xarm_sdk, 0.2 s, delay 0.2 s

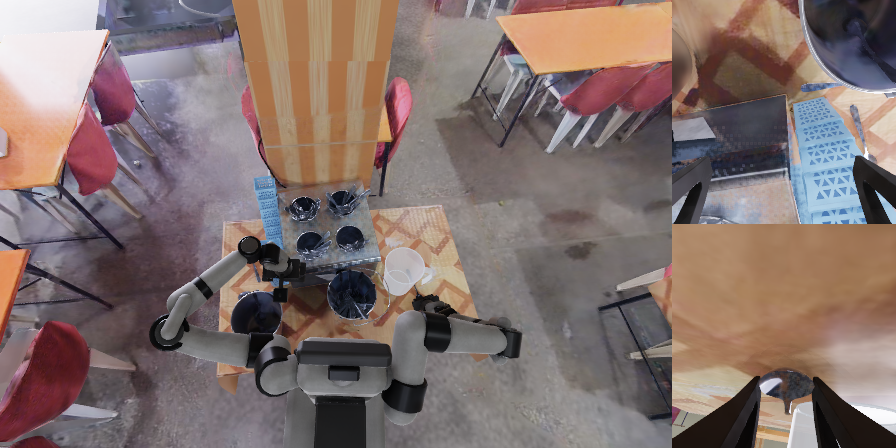R 332 -323 17, 54 4 -84, -27 95 -13, 32. L 307 188 268, 1 1 -100, -2 100 1, 89. Camera -121 23 1398, 50 0 -87, 4 -100 2
right.set_servo_cartesian([332.1, -323.1, 16.8, -171.1, 31.8, -159.2])
right.set_gripper_position(304)
left.set_servo_cartesian([307.1, 188.3, 268.1, 179.7, 0.4, -178.9])
left.set_gripper_position(841)

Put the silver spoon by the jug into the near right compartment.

right.set_servo_cartesian([328.5, -333.8, 35.3, -171.1, 31.8, -159.2])
right.set_gripper_position(0)
left.set_gripper_position(848)
